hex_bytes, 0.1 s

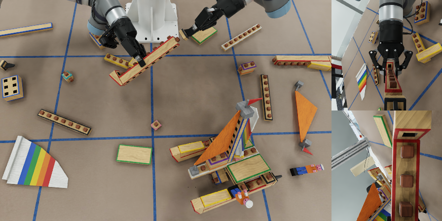R -49 645 475, 51 27 -81, 37 78 50, 32. L 108 532 525, -76 58 -29, 39 77 50, 6. Camera 816, 4 91 41, 100 -5 0

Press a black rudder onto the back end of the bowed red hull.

800800800800800800FF07FD80280C7FF81D7FBFFF
